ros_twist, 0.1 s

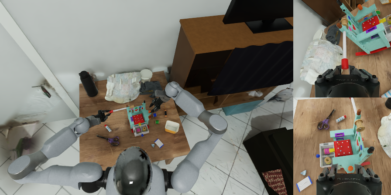R 517 -70 233, -7 47 -88, 99 14 0, 46. L 492 242 221, 66 -44 -61, -74 -23 -63, 20. Camera -81 -37 1403, 52 0 -86, 3 -100 2

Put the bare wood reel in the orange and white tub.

right_twist: {linear: {x: 0.018, y: 0.077, z: 0.175}, angular: {x: 0.00, y: -0.01, z: 0.10}}
right_gripper: {position: 0.046}
left_twist: {linear: {x: 0.000, y: 0.000, z: 0.000}, angular: {x: 0.00, y: 0.00, z: 0.00}}
left_gripper: {position: 0.000}
